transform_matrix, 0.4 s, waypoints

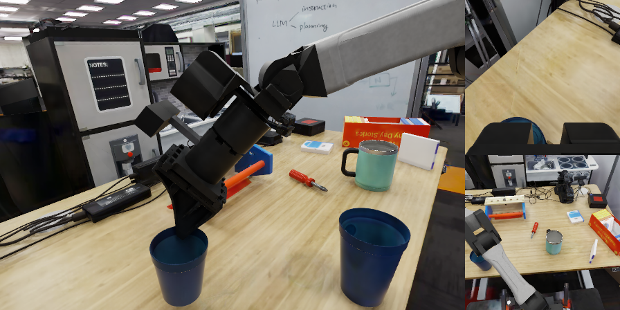R 495 403 110, 51 49 -71, 64 -77 -8, 4. Camera 238 587 342, 61 -71 -36, -77 -64 -5
matrix: 0.579 0.635 0.511 0.495 0.410 -0.768 0.491 0.403 0.705 -0.075 -0.706 0.110; gripper: 0.004

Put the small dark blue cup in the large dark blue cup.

matrix: 0.592 0.629 0.504 0.490 0.414 -0.774 0.480 0.399 0.691 -0.075 -0.718 0.130; gripper: 0.000
